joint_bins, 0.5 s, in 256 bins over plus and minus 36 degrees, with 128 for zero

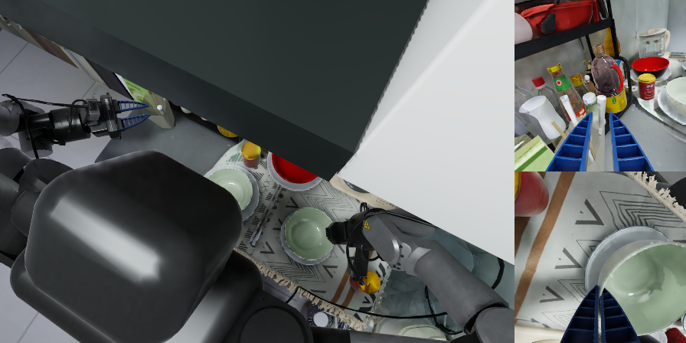R joints 98 -133 -75 -115 82 -46 -82, 270 -282 76, -10 16 -98, -49 85 19, 2. L joints -27 101 -96 -99 53 -73 95, 290 342 202, 72 -68 -15, -70 -69 -20, 21. Camera 89 -132 963, 26 15 -96, 50 -87 0

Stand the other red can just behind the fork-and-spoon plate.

128 128 128 128 128 128 128 55 128 128 128 128 128 128 128 56
